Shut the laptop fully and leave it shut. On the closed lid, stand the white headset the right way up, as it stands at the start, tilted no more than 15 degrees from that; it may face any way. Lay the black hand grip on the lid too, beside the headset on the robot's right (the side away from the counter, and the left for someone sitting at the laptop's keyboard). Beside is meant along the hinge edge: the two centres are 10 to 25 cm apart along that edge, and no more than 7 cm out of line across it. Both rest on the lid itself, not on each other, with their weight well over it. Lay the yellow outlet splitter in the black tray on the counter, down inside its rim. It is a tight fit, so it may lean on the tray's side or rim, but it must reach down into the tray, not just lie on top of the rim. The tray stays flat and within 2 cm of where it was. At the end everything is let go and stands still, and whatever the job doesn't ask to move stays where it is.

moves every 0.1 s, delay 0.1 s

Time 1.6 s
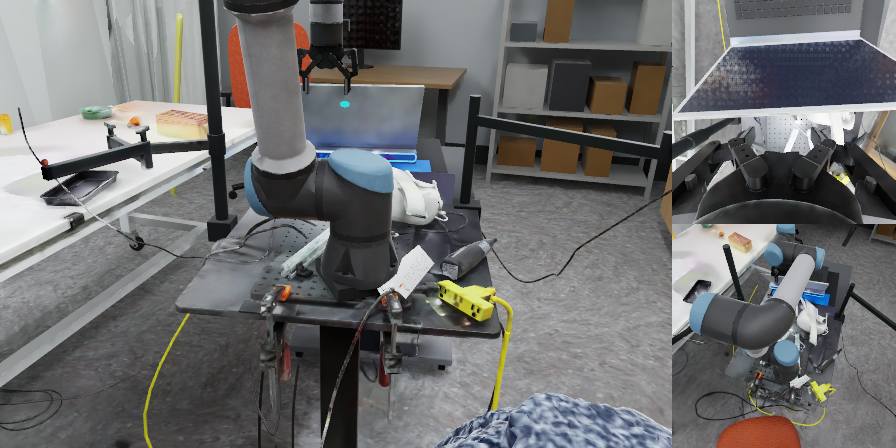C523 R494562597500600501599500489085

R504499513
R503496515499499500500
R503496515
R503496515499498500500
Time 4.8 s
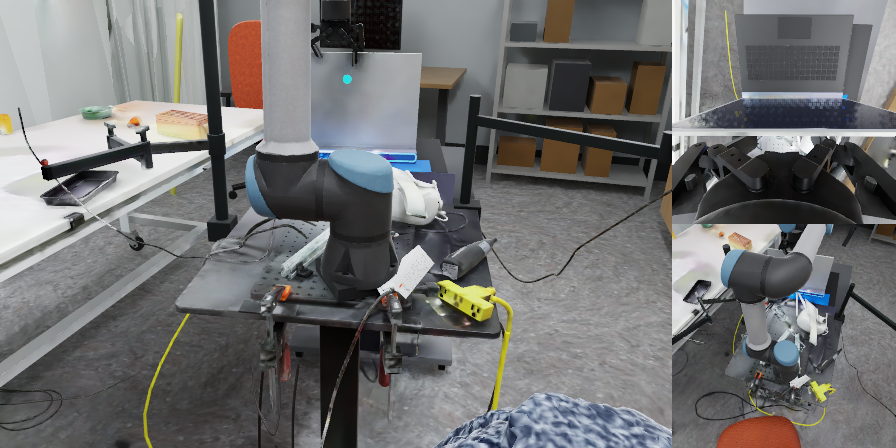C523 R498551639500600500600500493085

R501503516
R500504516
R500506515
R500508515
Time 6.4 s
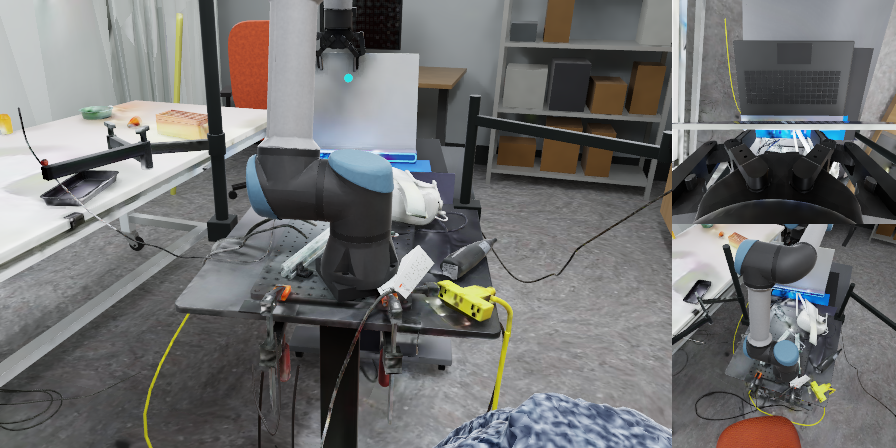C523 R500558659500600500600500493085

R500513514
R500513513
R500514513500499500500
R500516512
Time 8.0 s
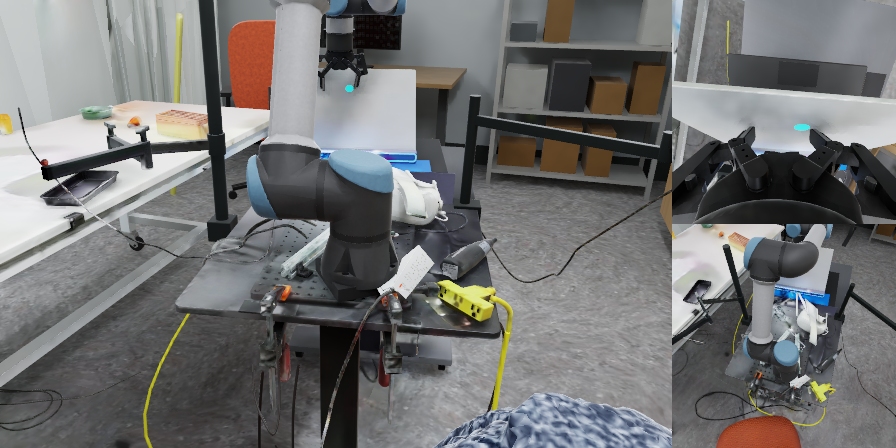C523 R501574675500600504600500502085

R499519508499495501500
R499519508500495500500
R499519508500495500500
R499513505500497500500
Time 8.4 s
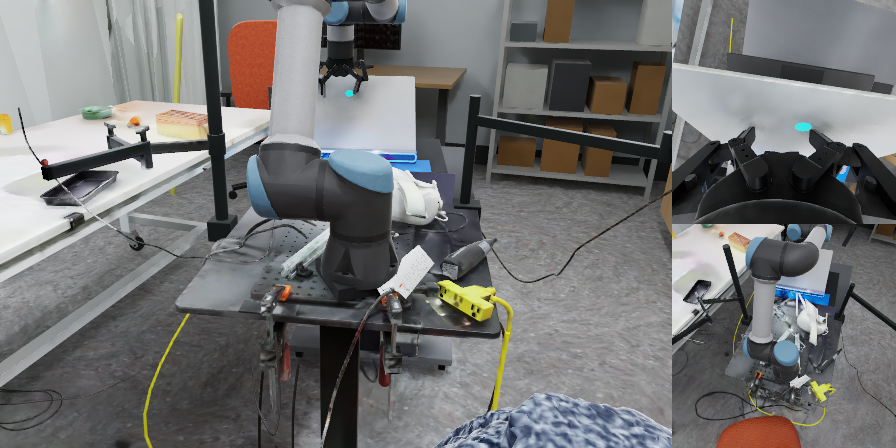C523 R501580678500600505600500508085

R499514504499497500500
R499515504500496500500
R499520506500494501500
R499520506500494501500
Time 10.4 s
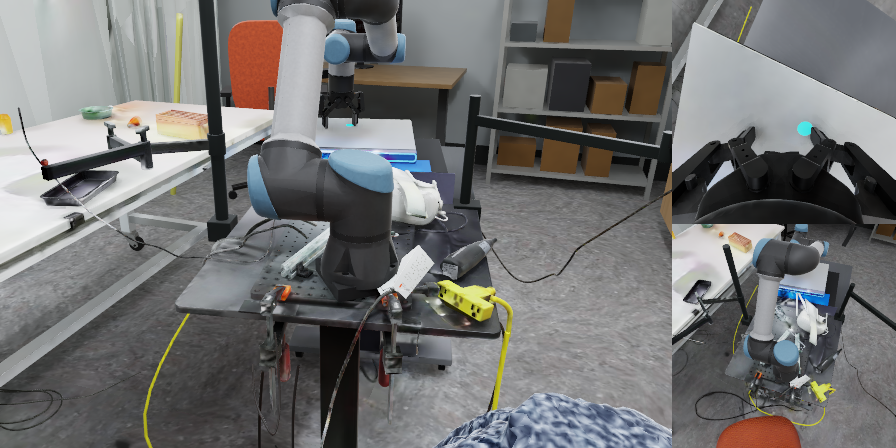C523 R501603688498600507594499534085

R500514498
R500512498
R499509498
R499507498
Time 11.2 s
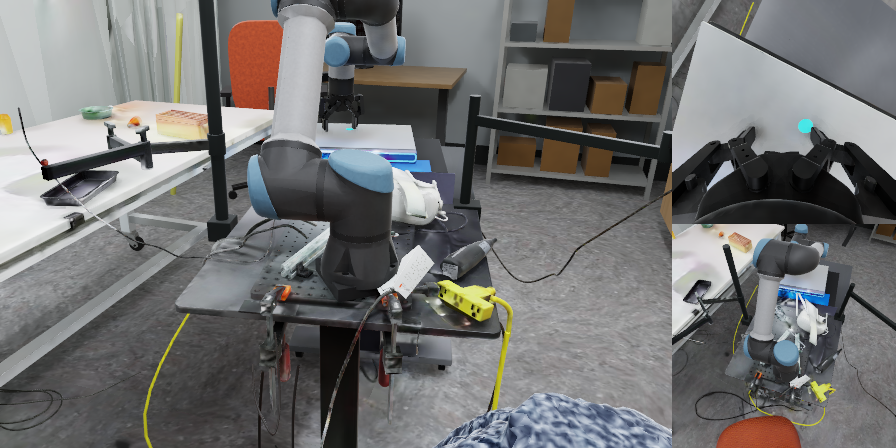C523 R501604686498600505593500537085

R499484493498494499500
R499483493498495499500
R500486494499496499500
R500491496
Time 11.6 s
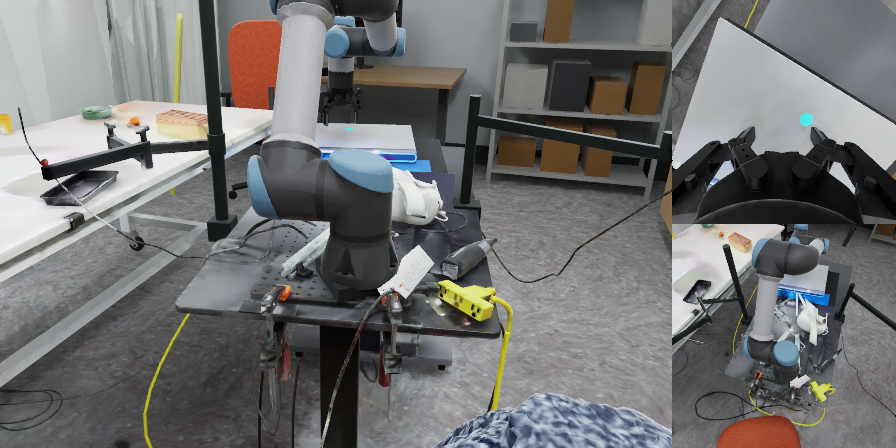C523 R501599684499600503590500543085

R500495498
R500498499
R500498499
hold
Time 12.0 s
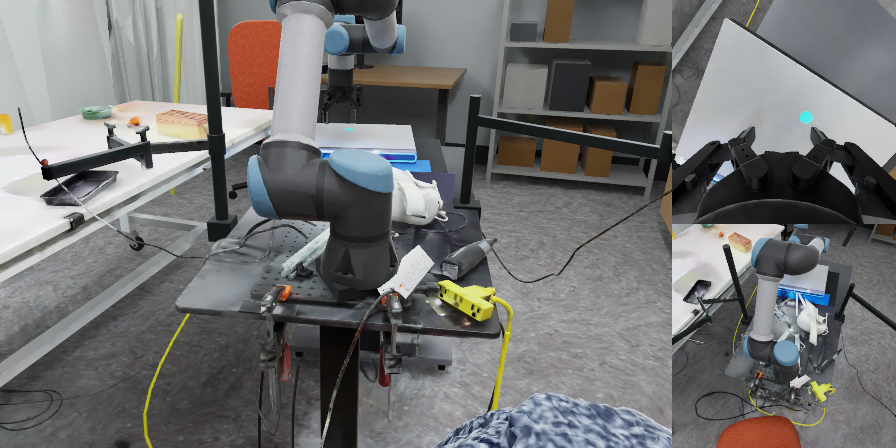C523 R501598684499600503590500543085

hold
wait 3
R502500498
R509498493500498500500
R521496486499496500500
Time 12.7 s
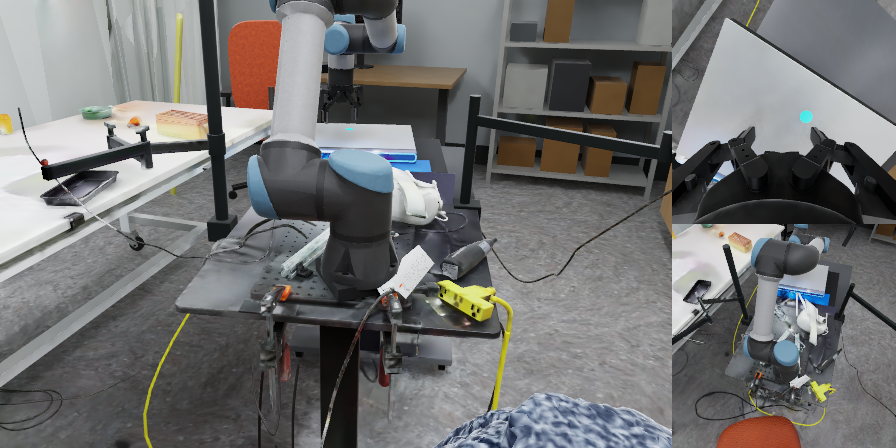C523 R502598683499600503590500544085

R533494478499493500500
R542494470499492499500
R548493462499490499500
R553493454499489499500
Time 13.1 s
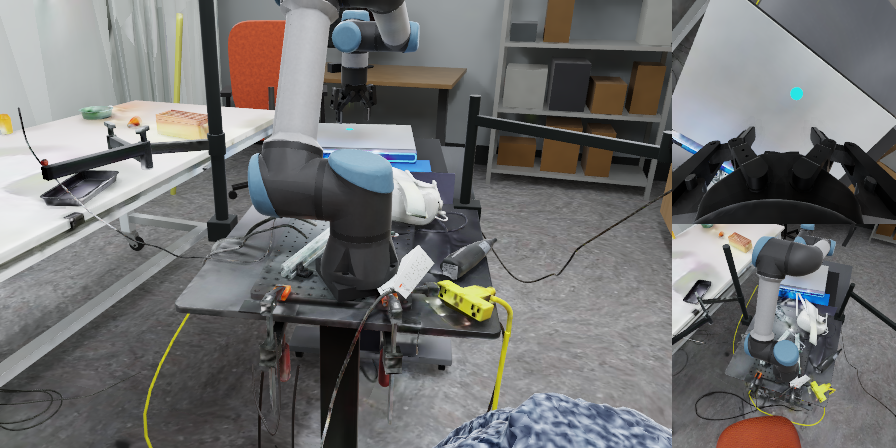C523 R515596673499600501585500553085

R556493446498487499500
R556495439498486499500
R554496433498485500500
R550498428498485500500
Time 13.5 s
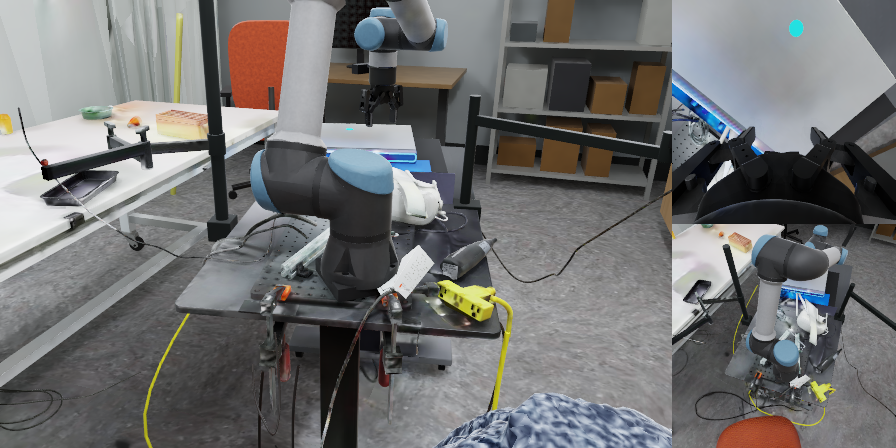C523 R535594652500600498575501567085

R546500424498484500500
R539503422497484500500
R532506421497484501500
R525508422497485502500
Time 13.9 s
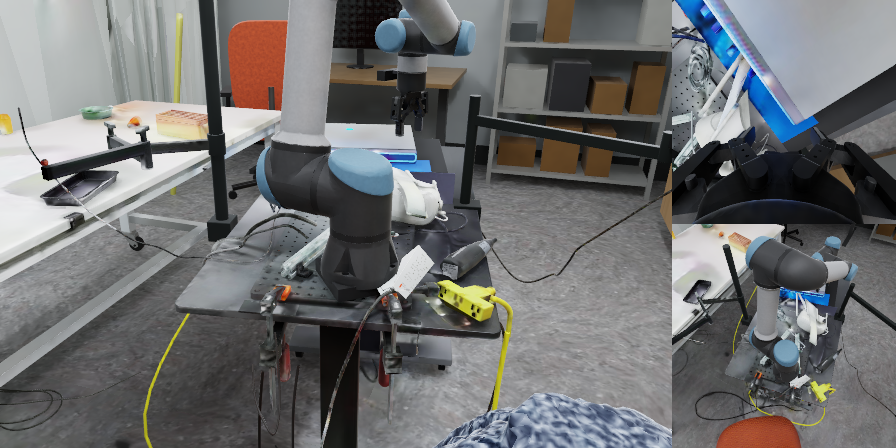C523 R550595624500600495560504580085

R519510424498485502500
R512512429498485502500
R507513434499486502500
R502513441499488502500
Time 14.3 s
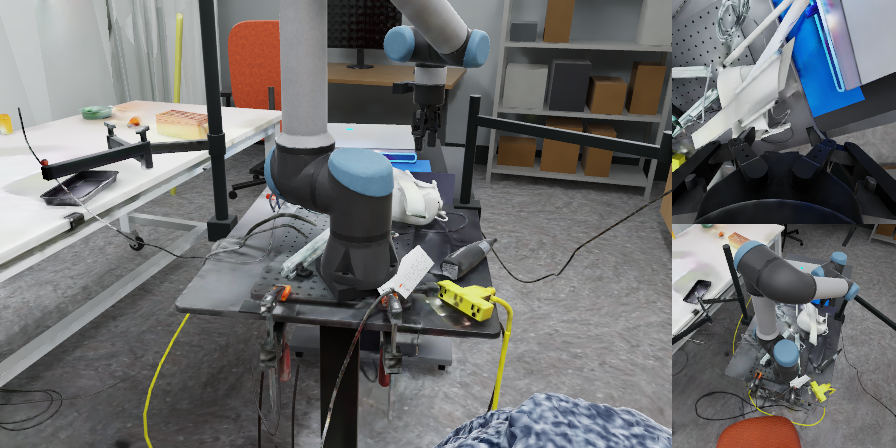C523 R555598597499600492543508590085

R499514448499489502500
R497513457499491502500
R497511465499492502500
R497509475499495501500
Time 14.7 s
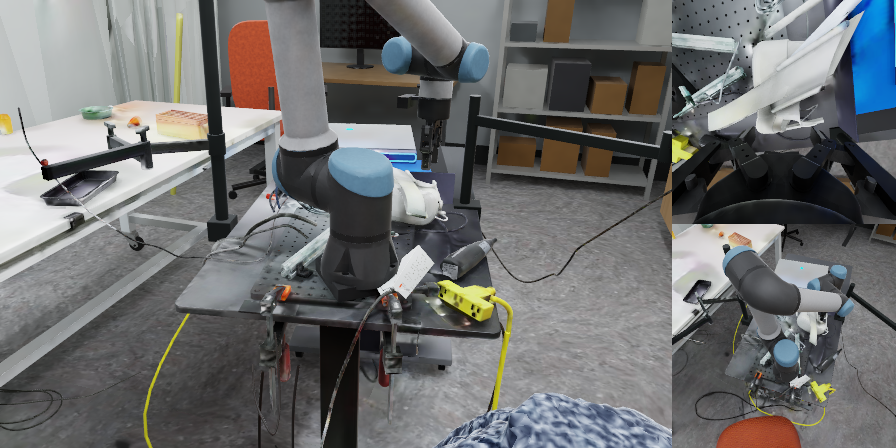C523 R554603580497599490532510594085

R498506485500496501500
R500503494
hold
hold
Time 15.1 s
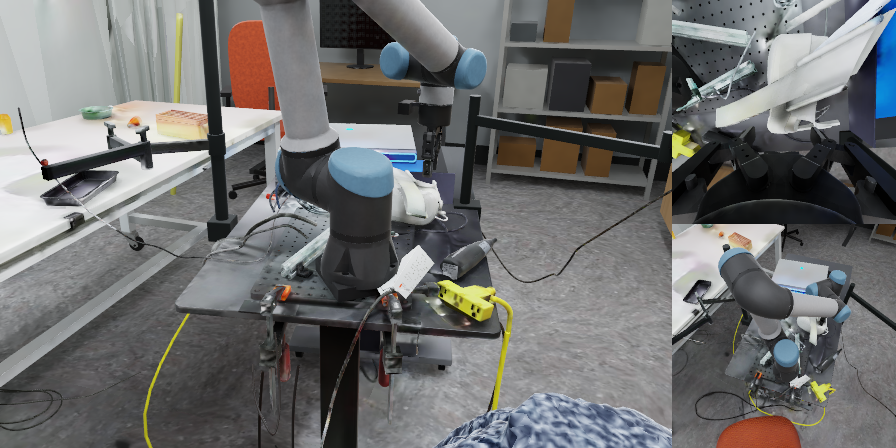C523 R553604576497599490528510595085

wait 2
R500507500
R499513499
R499517499
R499517498
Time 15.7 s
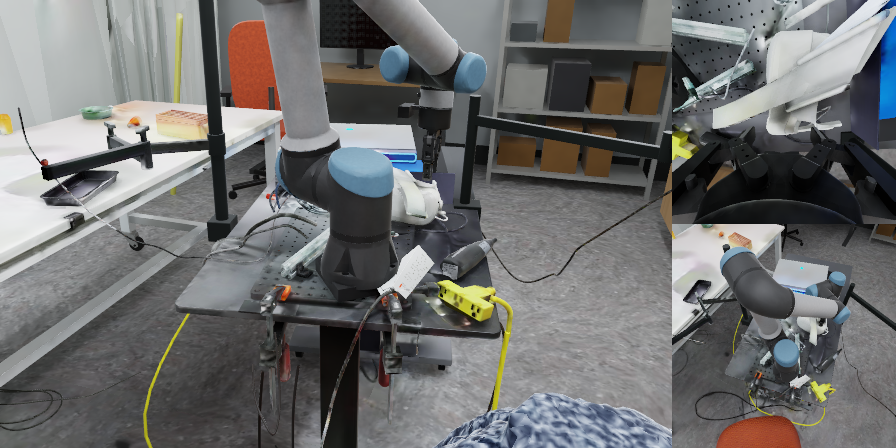C523 R553607576497599490528510595085

R499513499
R499514498
R499515499
R498518498
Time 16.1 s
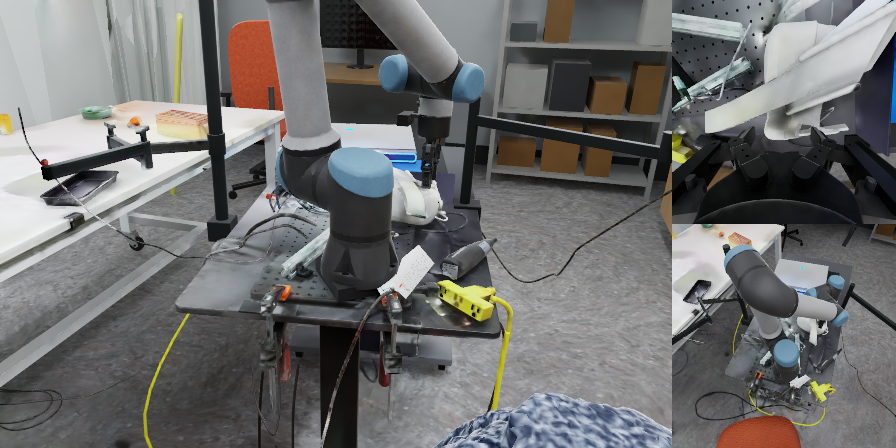C523 R553612576497599490528510595085

R498518499499500501500
R498513499
R499514499
R499514498
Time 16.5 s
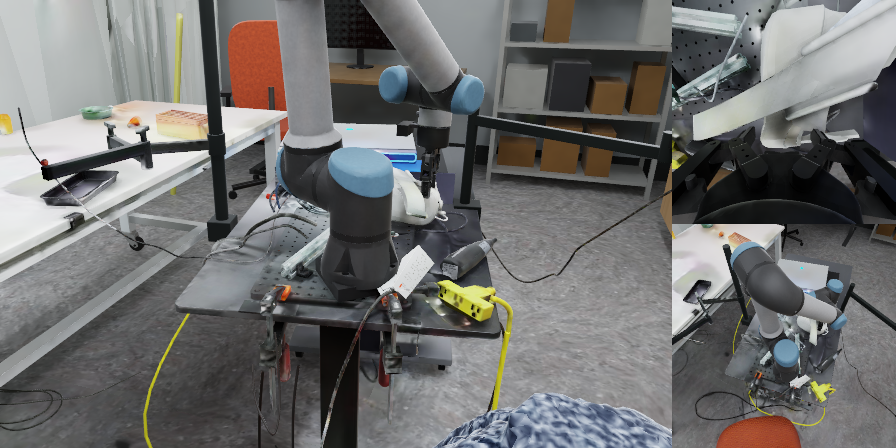C523 R553617575496599490528511595085

R499515498
R499512498
R499509499
R499507499
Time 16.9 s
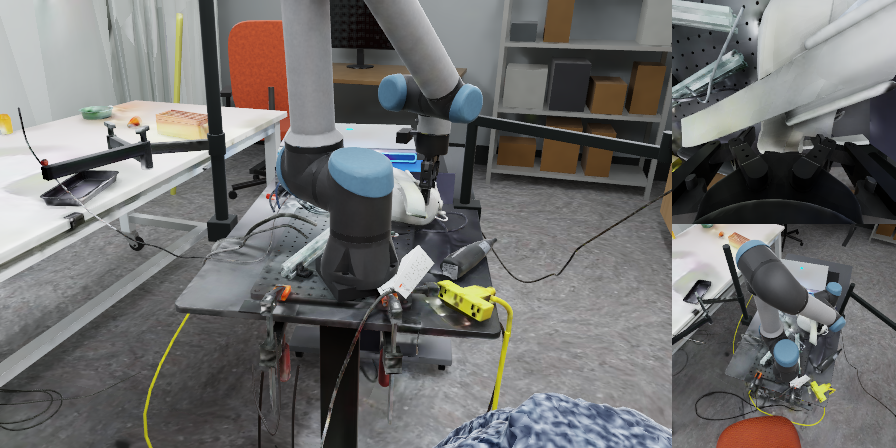C523 R553621575496599490528511595085

R499503499500500501460
R499502499500500501460
R499500500500500500460
R500500500500500500460
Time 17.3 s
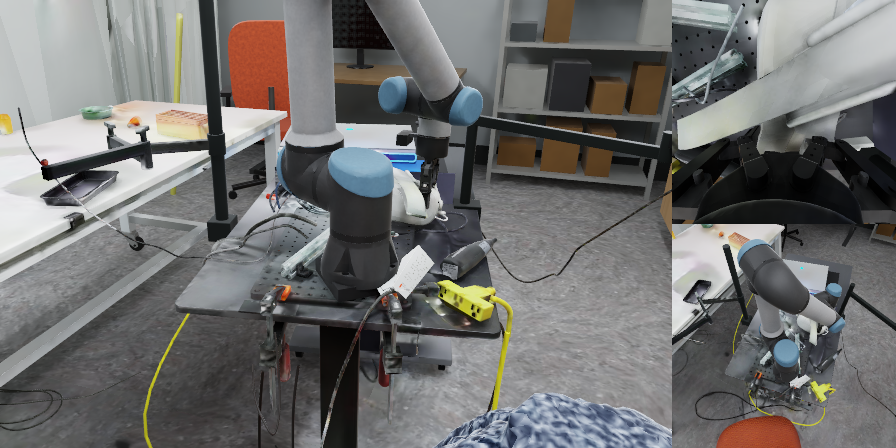C523 R552622575495599490528511595056

R500499500500500500460
R500499500500500500460
R500498500500500500460
R500497500500500500460
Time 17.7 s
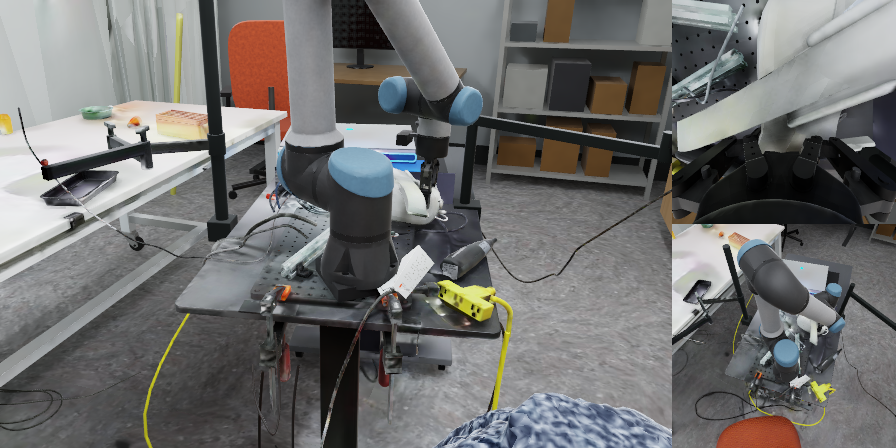C523 R552622574495599490528511595051

R500492500
R500486500
R500482500
R501482500
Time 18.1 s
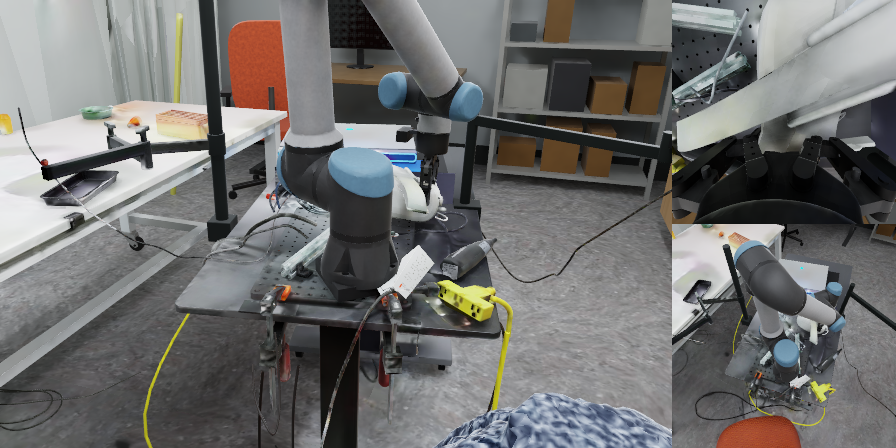C523 R552618574495599489528511595051

R501482500
R501482500
R501482499
R501482499
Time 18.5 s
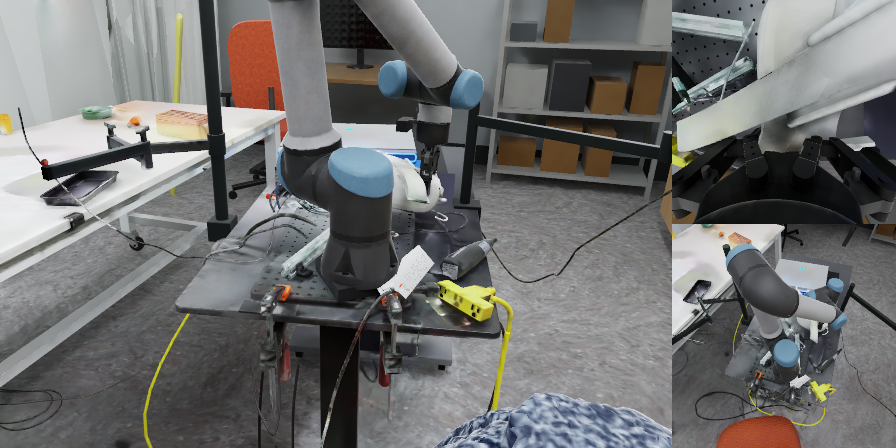C523 R552612574495599490528511595051

R501482499
R501482500
R502482500
R502482500
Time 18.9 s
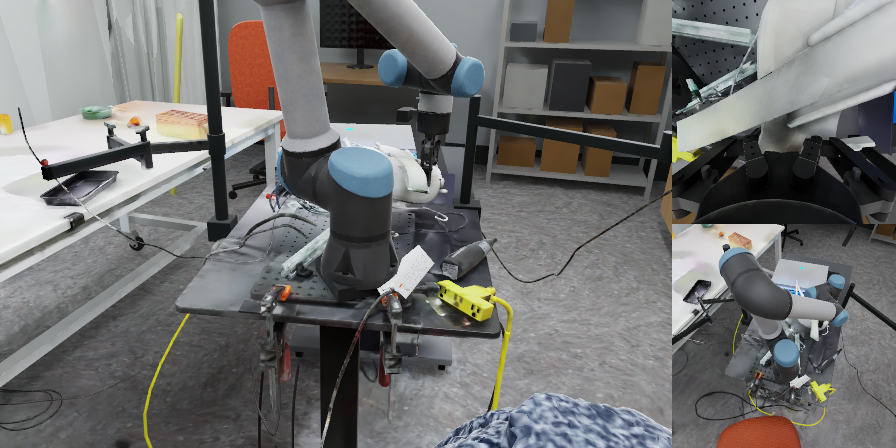C523 R552606573495599490528511595051

R501484499
R501484499
R501483499
R501481500
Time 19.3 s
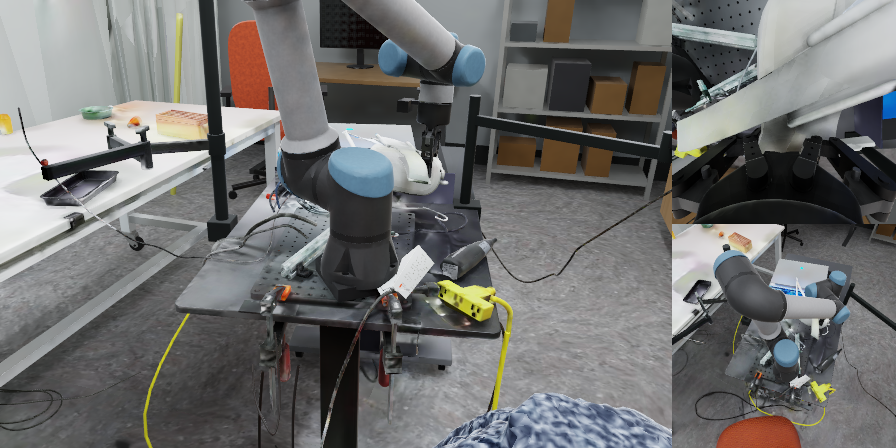C523 R552601573495599490528511595051

R501481499
R501482499
R501482499
R501484500
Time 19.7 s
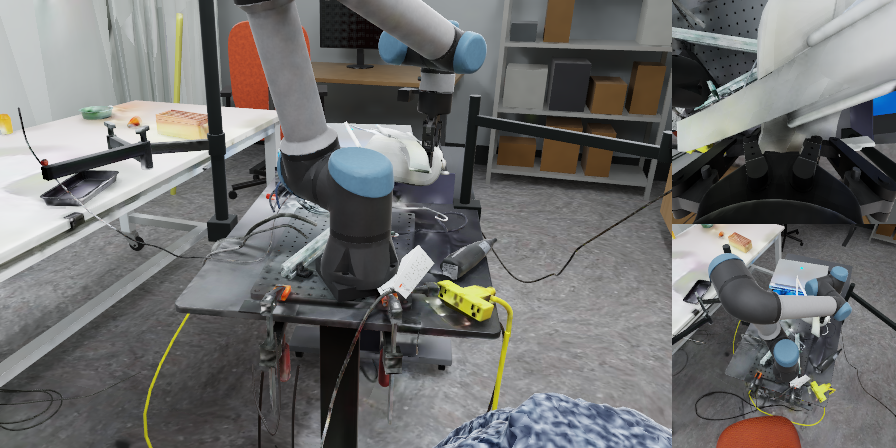C523 R552595572495599490528511595051

R501489500
R501495500
R501498500
R502498500
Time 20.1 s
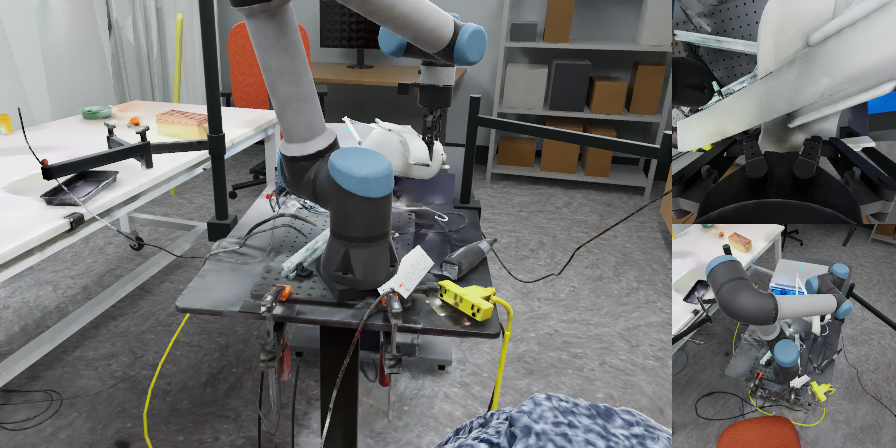C523 R552593572495599490528511595051

R501499501
R501499500
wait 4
R500499502
R500498507500502500490
R499495515500504500490
R498493524501506500490
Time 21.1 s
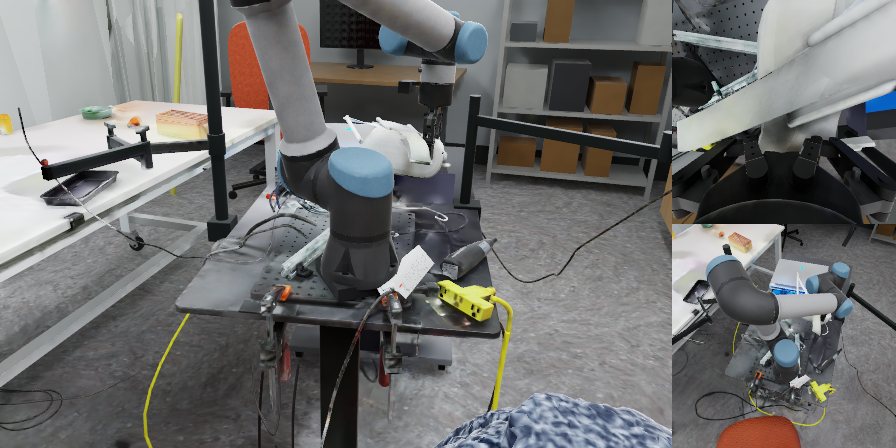C523 R552592574495599490530511595051

R497491532501508499490
R495490539501509499490
R492489545501511500490
R488489551501512500490
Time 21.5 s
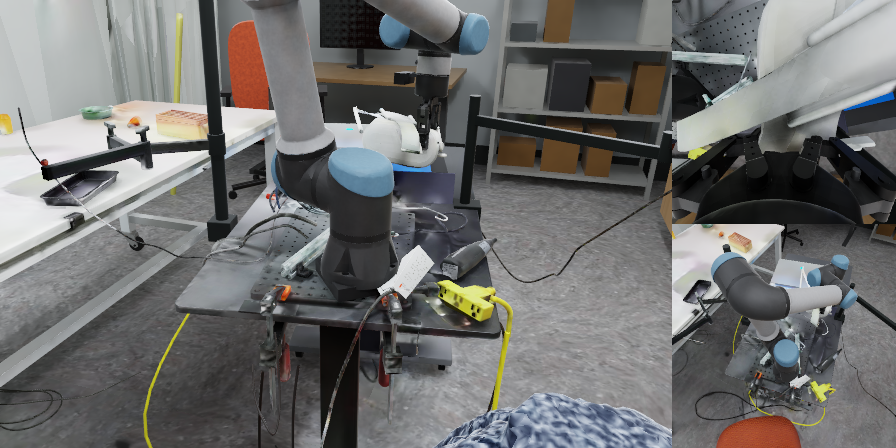C523 R551588587496600492540509591051

R483490556501513500490
R478490561501514500490
R473492563501515501490
R467493565501516502490
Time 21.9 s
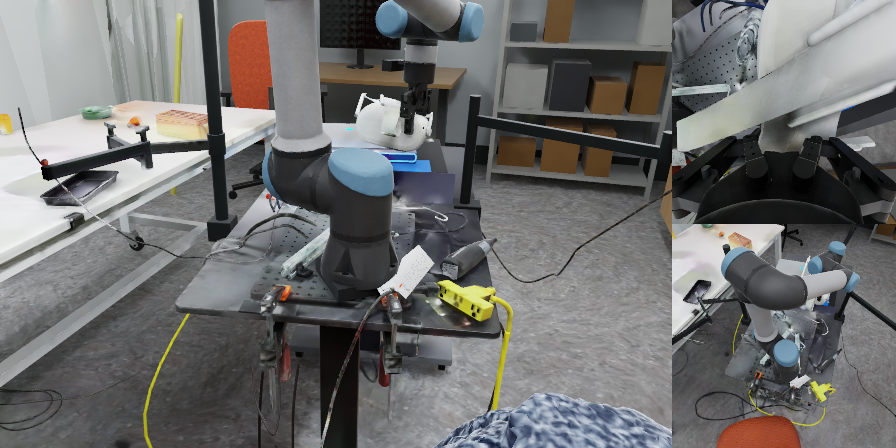C523 R544584608495600494556508583051

R461496564500515502490
R455497564500515502490
R451500561500515502490
R447501558500515502490
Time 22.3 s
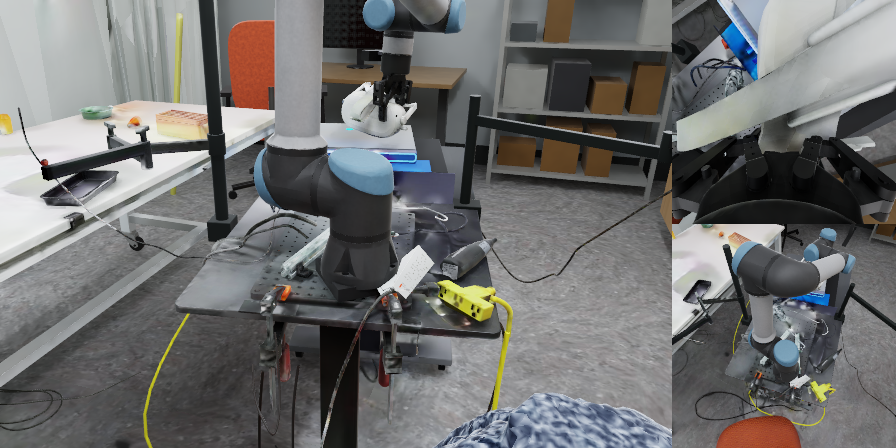C523 R529582631492600496570509570051

R446503553499514502490
R445504548498513502490
R446505541498511502490
R449506535499510502490
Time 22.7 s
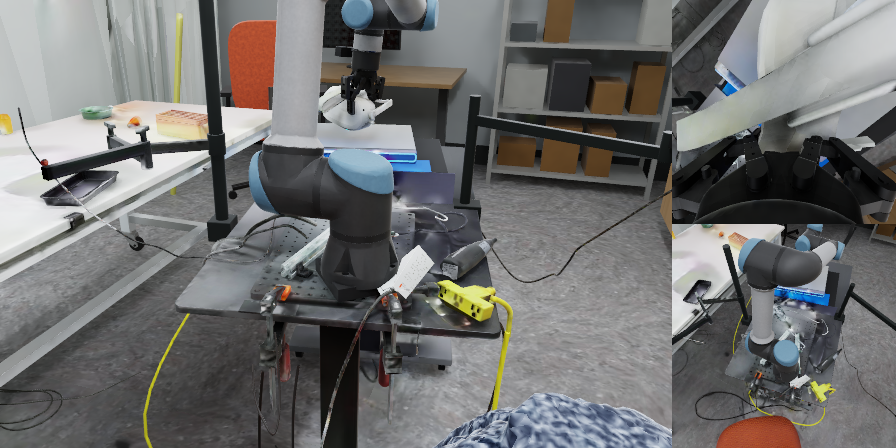C523 R509583649489599496581511558051

R454506529499509501490
R462506523499508501490
R471504517499506501490
R482504510499503501490
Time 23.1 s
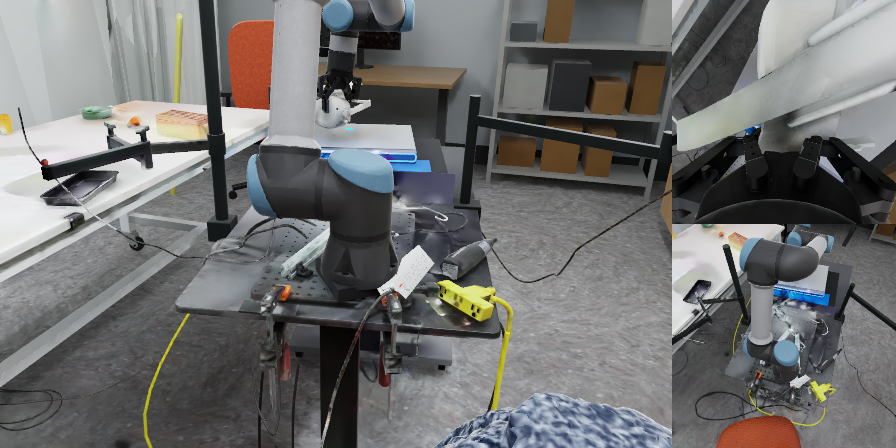C523 R495584657488599496586512549051

R491503504
R496502501
R498501500
hold
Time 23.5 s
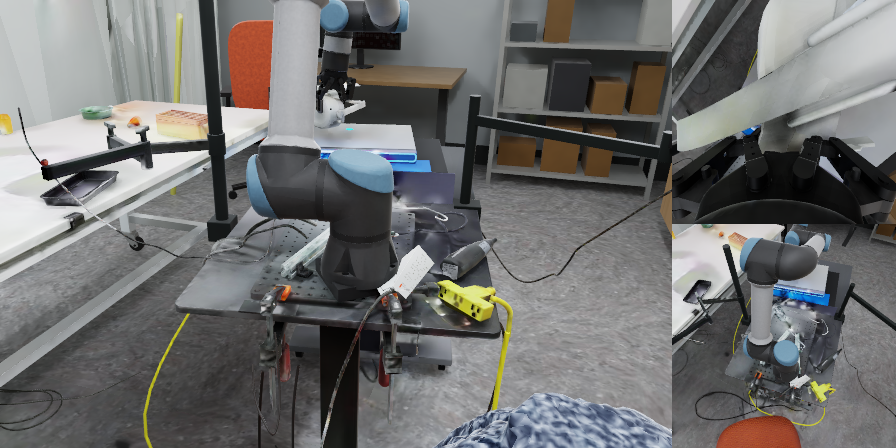C523 R493585658487599496587513548051

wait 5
R500507500
R500513500
R500515500
R500513500
R500513500
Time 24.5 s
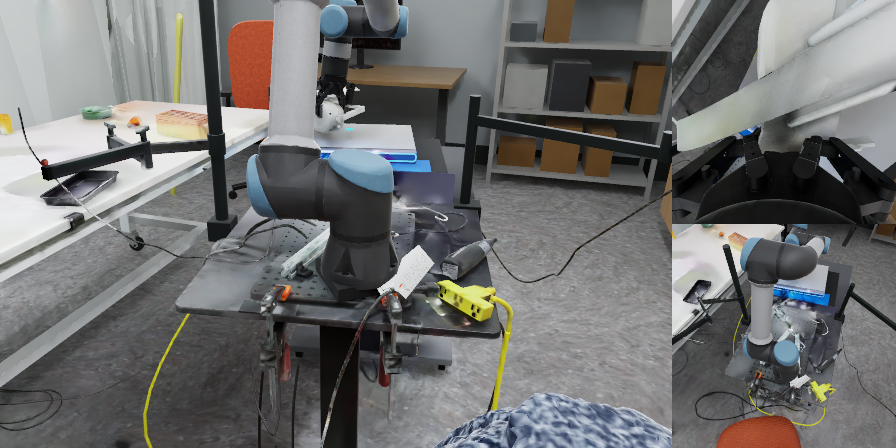C523 R493589659487599496587513548051

R500512500
R500510500
R500506500
R500505499
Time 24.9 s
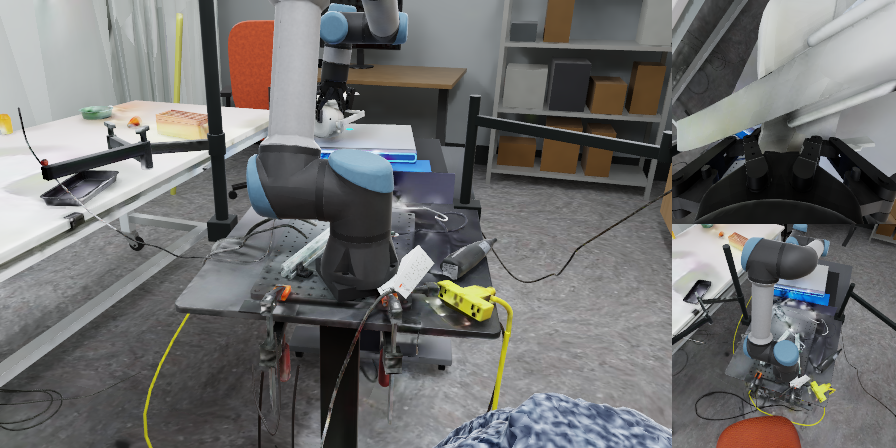C523 R493592659487599496587513548051

R500503499500500500521
R500502499500500500521
R500501500500500500521
R500501500500500500515
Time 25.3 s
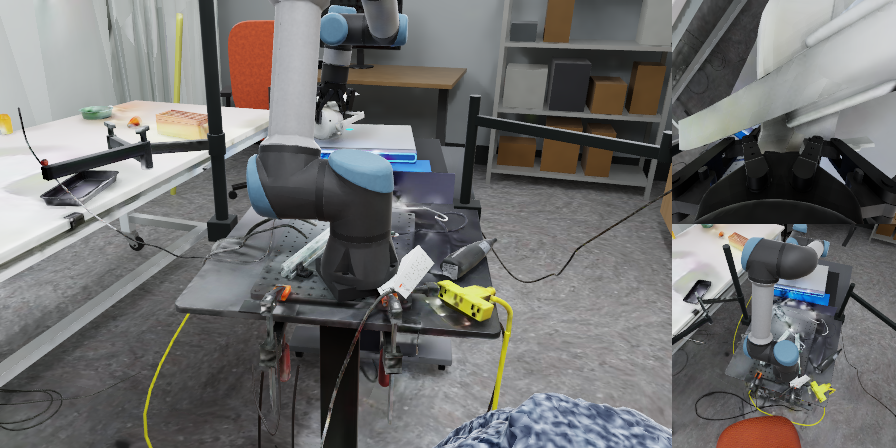C523 R493593658487599496587513548069

hold
hold
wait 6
R501494500
R502488501
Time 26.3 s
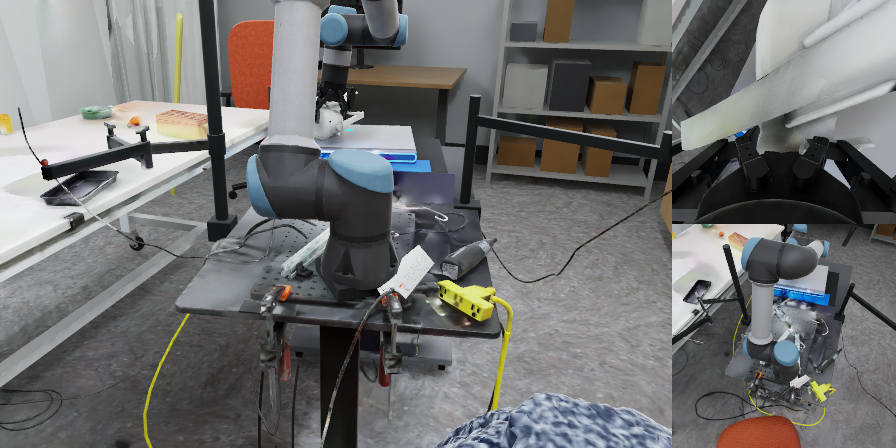C523 R493593658487599496587513548072

R503483501
R503481501
R503480501
R504479501
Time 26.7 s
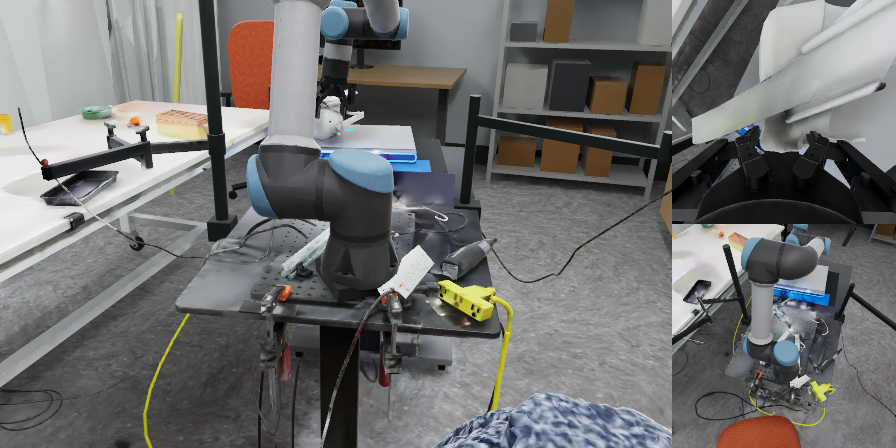C523 R493588659487599495587514548072

R504483501
R504483501
R503481501
R504478501
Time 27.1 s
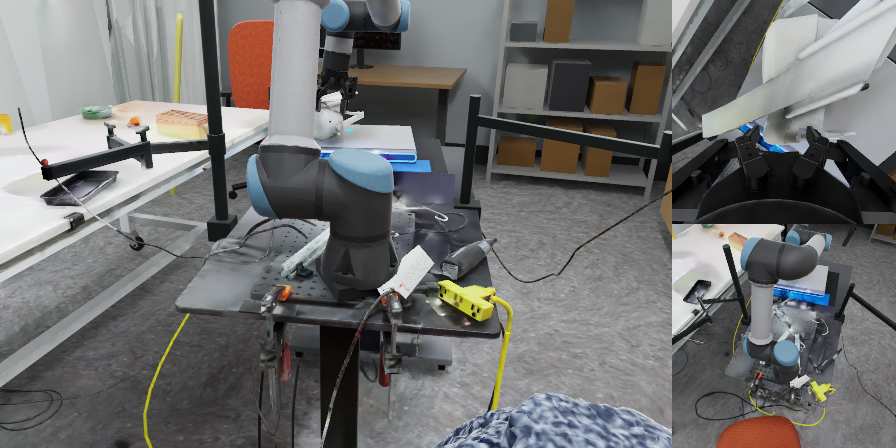C523 R494583659487599495587514548072

R504477501
R504478501
R504477501
R503482501
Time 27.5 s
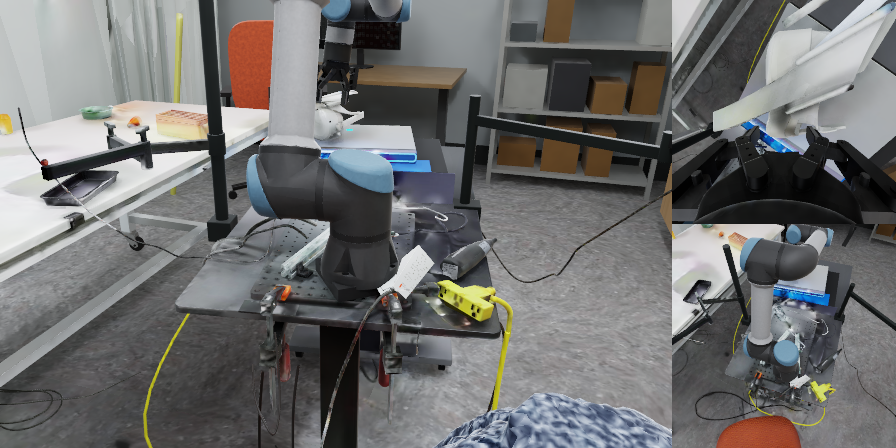C523 R495577659487599495587514548072

R503488501
R502493500
R502495500
R502495500
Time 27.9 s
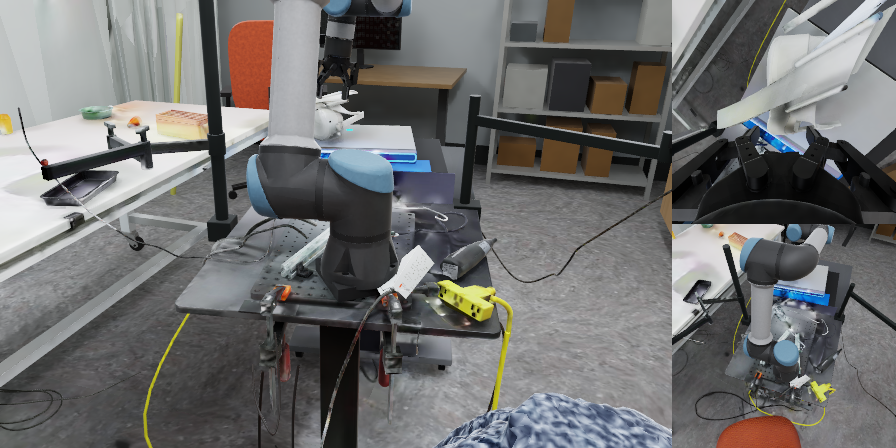C523 R495575659487599495587514548072

R501496500
R501497500
hold
hold
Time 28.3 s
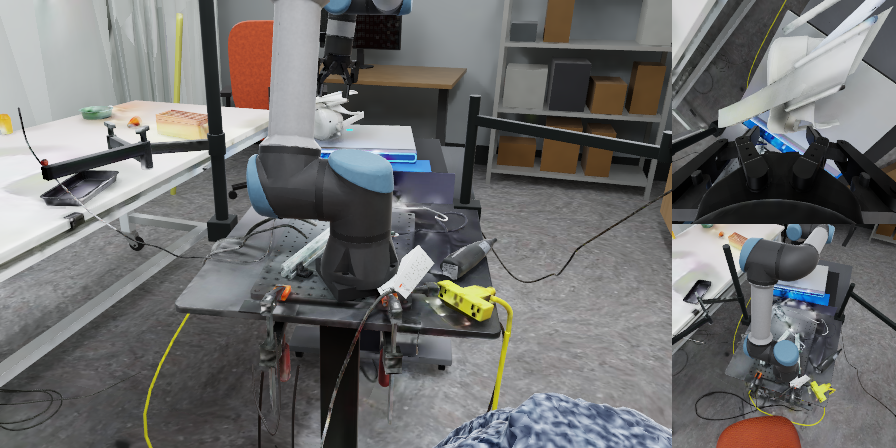C523 R496574659487599496587513548072

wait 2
R511501495500502500500
R541503482500506499500
R579506461500512498500
R607510439500517497500
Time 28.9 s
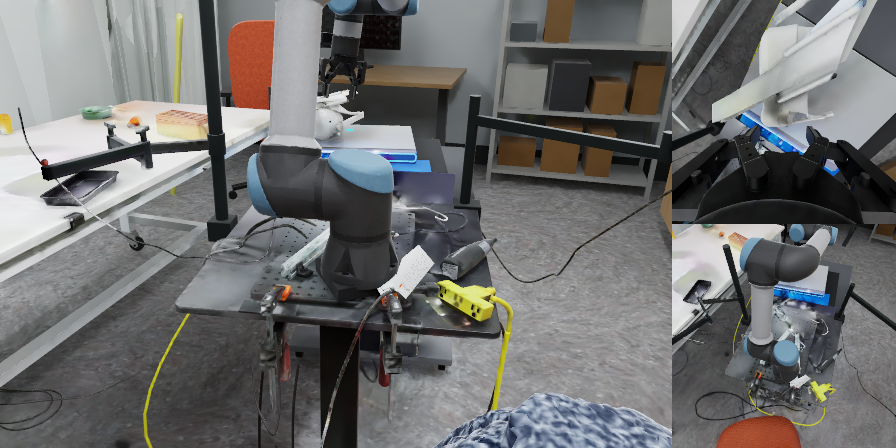C523 R508575654488599496590512542072

R614514419500520497500
R605518408500521497500
R585520407500519498500
R561519420499516498500
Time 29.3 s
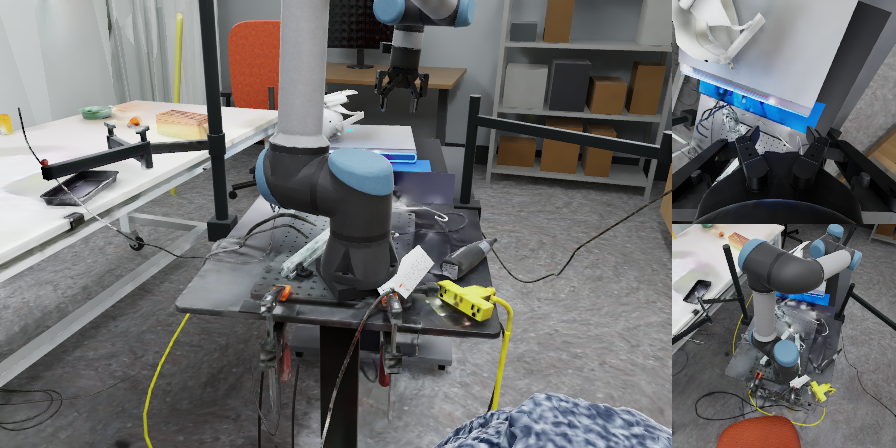C523 R547581623491600499598509518072

R536514446499510499500
R515508475499505499500
R504503493
hold
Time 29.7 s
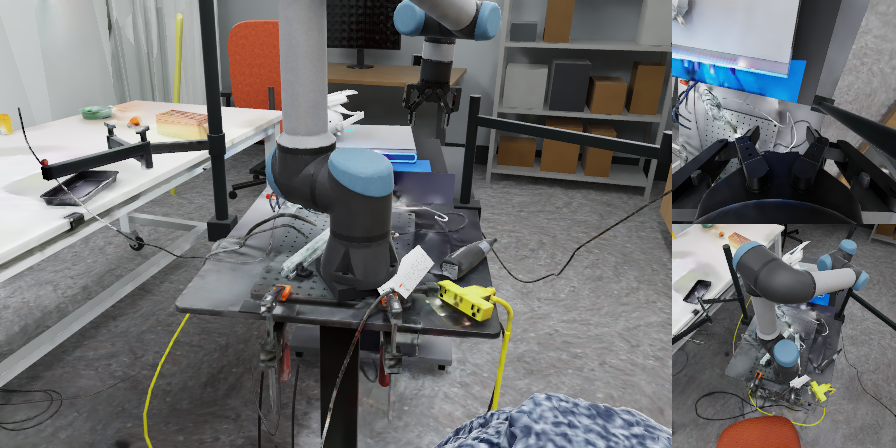C523 R556584609492600499599508509072

hold
R499502500
R499502500
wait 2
R503503496500501500500
R513507483500504500500
R527512464500509499500
R538517444499514498500
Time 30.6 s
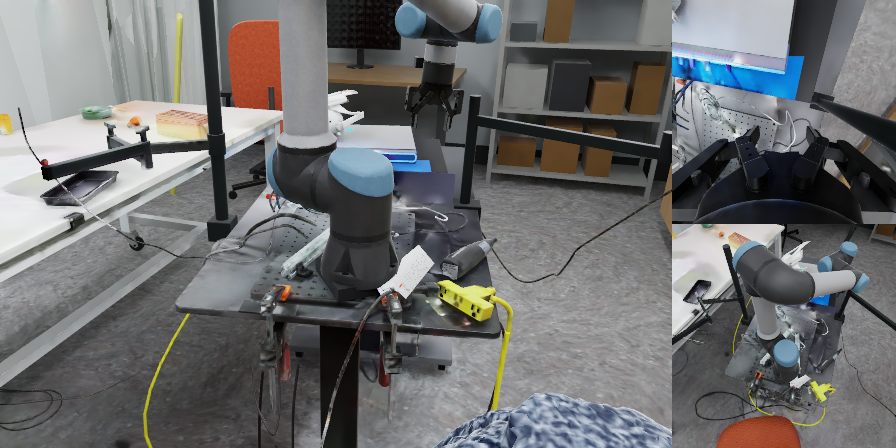C523 R560586604492600499600508505072

R542523427499517498500
R540528413498520498500
R533531405498522498500
R522534401497524498500
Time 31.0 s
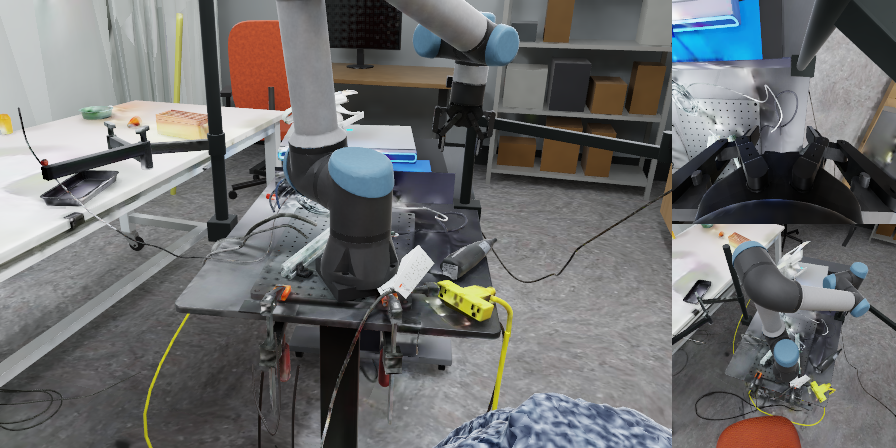C523 R574596575494600498598505481072

R510535404497524498500
R499536409497523498500
R491534420497521498500
R485532433497519499500
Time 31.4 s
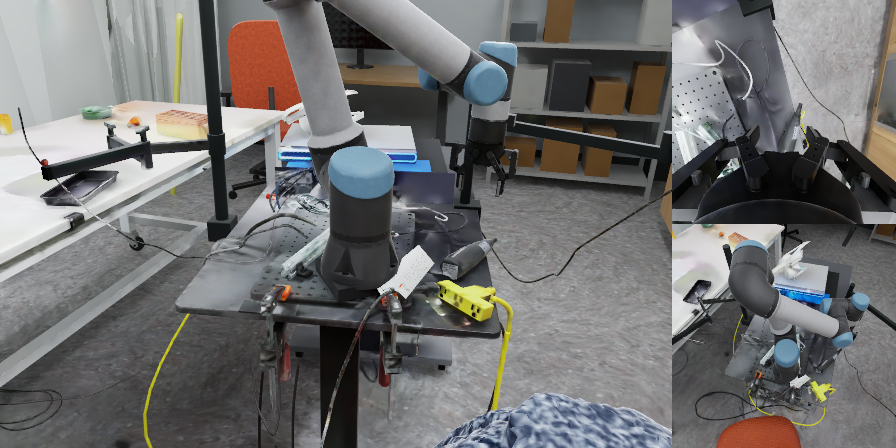C523 R575609542496600496588502453072

R483527447498517500500
R484521462498513500500
R489513477499508500500
R495506490499503500500
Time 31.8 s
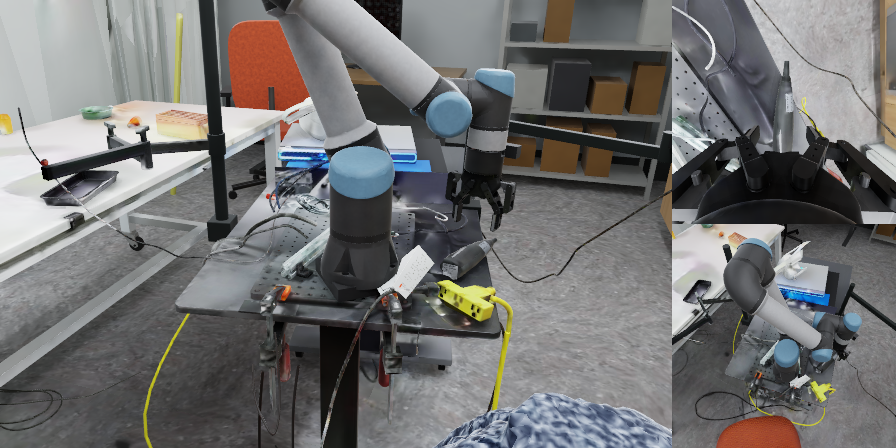C523 R570617526495600494579500439072

R500501497
hold
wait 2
R500506500
R500512500
